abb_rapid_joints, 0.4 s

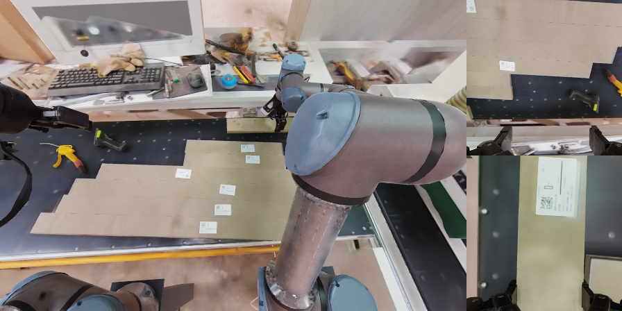R joints 80 -60 92 -121 -91 -98, 654 -258 73, -1 0 -100, -100 1 1, 70. L joints 71 -126 112 -103 -82 -14, 377 328 420, 47 -2 -88, 4 100 0, 88. Camera 74 -8 762, 52 -5 -85, -6 -100 2
T_ROB_R: MoveAbsJ [80.5,-60.5,92.3,-121.4,-90.8,-98.2], vmax, fine, tool0;
T_ROB_R: g_MoveTo 69.6;
T_ROB_L: MoveAbsJ [71.0,-125.6,112.5,-103.1,-82.4,-14.5], vmax, fine, tool0;
T_ROB_L: g_MoveTo 87.6;

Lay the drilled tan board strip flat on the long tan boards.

T_ROB_R: MoveAbsJ [89.2,-63.2,96.6,-123.0,-90.2,-88.4], vmax, fine, tool0;
T_ROB_R: g_MoveTo 29.8;
